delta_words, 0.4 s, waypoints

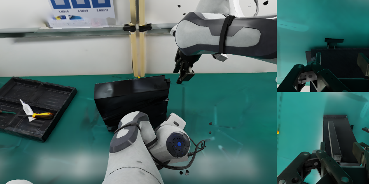R 147 484 507, -18 98 11, 10 13 -99, 53. L 66 719 380, -7 83 55, -99 0 -12, 67. Camera 795, -3 75 66, 100 3 0

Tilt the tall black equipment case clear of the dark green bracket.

R left 30 down 41 tipaway 0 close 16 L left 1 up 2 near 2 tipnear 1 open 1
